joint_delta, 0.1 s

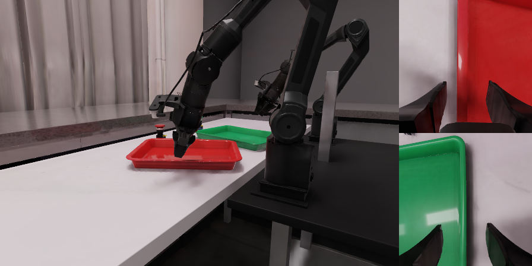R joints -2 66 -26 16 26 4, 248 -265 106, 51 12 -85, -21 -94 -25, 44. L joints 18 81 -28 -42 26 22, 252 315 68, 41 -14 -90, 46 -82 34, 44. Camera -120 795 224, 53 -82 -19, -84 -55 1

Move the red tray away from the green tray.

R500500500500500500499 L472554531349450635499
